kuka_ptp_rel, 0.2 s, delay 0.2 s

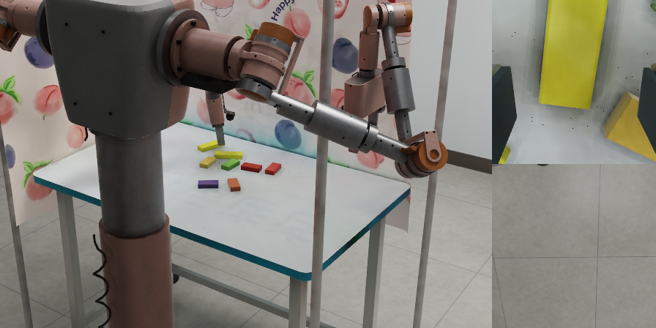R joints 142 -40 -95 -118 90 148 -39, 260 -488 325, -1 -1 -100, 100 -2 -1, 78. L joints -132 -89 145 -66 -34 84 3, 584 163 68, 9 -11 -99, -78 -62 0, 46. Camera -1244 -1203 1015, 75 52 -41, 57 -82 0

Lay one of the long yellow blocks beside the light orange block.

L: PTP_REL {A1 -0.77, A2 -1.35, A3 0.00, A4 3.92, A5 -0.87, A6 -1.98, A7 3.63}
L: GRIP(44.5)
